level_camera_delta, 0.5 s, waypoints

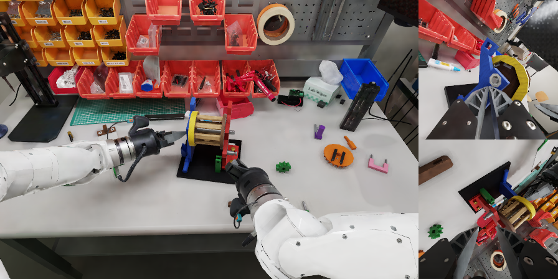R 87 531 394, -17 46 87, -77 -61 17, 34. L -79 551 518, 85 16 49, 48 -59 -65, 0. Camera 672, 0 74 67, 100 0 0

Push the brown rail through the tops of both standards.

R538520485474504537499 L500500500500500500500
